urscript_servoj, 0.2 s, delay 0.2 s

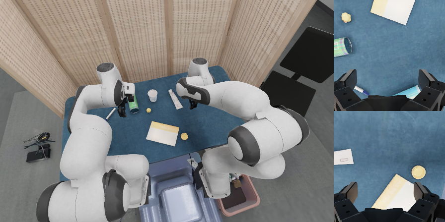R joints 10 -20 5 -149 8 127 41, 384 -134 238, -5 7 -100, -97 -24 4, 78. L joints -1 -41 1 -154 0 113 45, 331 246 314, 0 -1 -100, -100 1 0, 85. Camera -186 43 1126, 51 -3 -86, -9 -100 -2
servoj([0.1767, -0.3441, 0.0794, -2.5987, 0.1385, 2.2157, 0.7112]) # right
rq_move(21) # right
servoj([-0.0188, -0.7123, 0.0150, -2.6859, -0.0013, 1.9791, 0.7881]) # left
rq_move(0) # left

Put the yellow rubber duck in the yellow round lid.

servoj([0.2323, -0.1611, 0.1140, -2.4989, 0.1818, 2.2900, 0.6594]) # right
rq_move(36) # right
